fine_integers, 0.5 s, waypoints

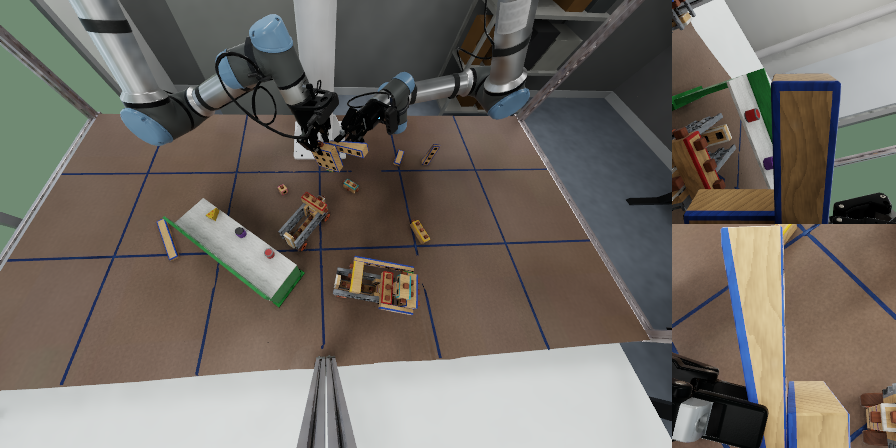R 343 13 300, 7 35 -93, 81 -57 -15, 44. L 343 67 315, 64 -74 -22, -7 -34 94, 31. Camera 857 1 809, -41 7 -91, 6 100 5
34304,1342,29952,-25335,-12784,-3250,4375,34301,6732,31524,18084,3944,7022,3094

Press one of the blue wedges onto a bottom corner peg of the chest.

34173,1409,30015,-25223,-12806,-3195,5875,34355,6656,31514,18098,3938,7020,26
